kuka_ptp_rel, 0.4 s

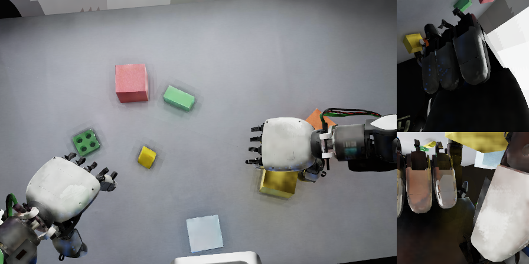R joints -48 -51 63 -68 45 -23, 325 -157 48, -48 17 -86, -34 -94 0, 56, tips 38 115 70, 42 32 77, 26 76 4, 40 74 -8, 53 73 -26. L joints 62 -25 29 -3 -40 56, 270 189 125, -34 -59 -73, 88 -47 -3, 94, tips 30 -135 73, 31 -15 78, 20 -73 12, 33 -72 -2, 47 -71 -15. Camera 162 22 974, 26 -3 -96, -11 -99 0

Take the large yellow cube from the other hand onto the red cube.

R: PTP_REL {A1 2.46, A2 0.72, A3 1.70, A4 4.98, A5 2.57, A6 8.36}
R: GRIP(37.4)
L: PTP_REL {A1 -21.75, A2 -4.17, A3 6.07, A4 21.26, A5 25.54, A6 -28.34}
